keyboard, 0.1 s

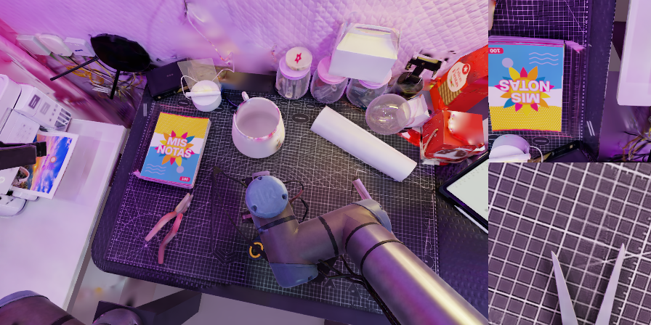R 0 799 111, 0 100 1, 99 -1 15, 31. L -404 394 179, 6 87 49, -99 -2 16, 88. Camera 820, -8 94 33, 100 8 0

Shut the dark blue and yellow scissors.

R> s4 i4 j1 z41
